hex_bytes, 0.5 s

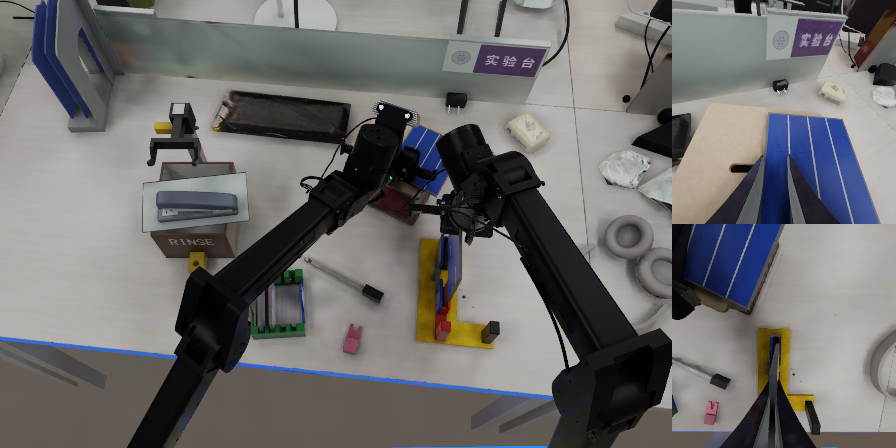R 190 800 395, 3 97 25, 99 0 -11, 5. L 116 828 561, 48 49 72, 87 -16 -47, 23. Camera 953, -1 90 44, 100 1 0

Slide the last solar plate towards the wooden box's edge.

800800800800800800FFF7ED826812803809802BE9
